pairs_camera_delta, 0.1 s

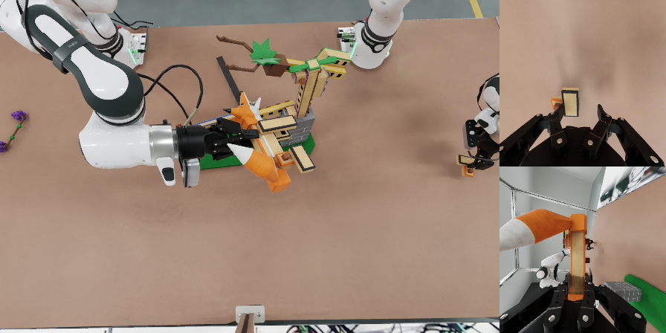R 5 -65 697, 96 -8 27, -19 52 83, 31. L 775 -35 1045, 11 35 93, 16 -93 33, 72. Camera 1046, -2 -34 -94

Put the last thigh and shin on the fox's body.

R: position x=+0 y=+0 z=+0 grip=-31 | L: position x=+6 y=+9 z=+1 rotation rx=+0.5 ry=-4.2 rz=+1.7 grip=+17
